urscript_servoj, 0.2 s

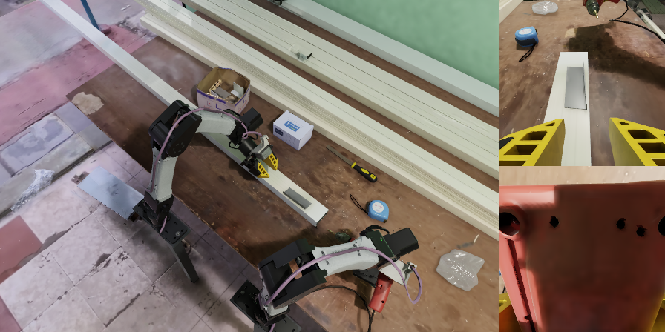R joints -28 89 61 -43 -5 52, 304 -380 110, 32 -9 -94, -93 -19 -30, 74. L joints -7 112 68 -34 67 77, 343 35 115, -3 -92 -38, -100 3 1, 33. Camera -152 -299 1107, 40 34 -85, 65 -76 0
servoj([-0.4967, 1.5544, 1.0729, -0.7542, -0.0804, 0.9089]) # right
rq_move(56) # right
servoj([-0.1154, 1.9480, 1.1836, -0.6013, 1.1723, 1.3391]) # left
rq_move(165) # left

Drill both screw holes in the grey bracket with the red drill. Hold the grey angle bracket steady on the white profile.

servoj([-0.5427, 1.6592, 1.1499, -0.9301, -0.0727, 0.9872]) # right
rq_move(168) # right
servoj([-0.1154, 1.9480, 1.1836, -0.6013, 1.1723, 1.3373]) # left
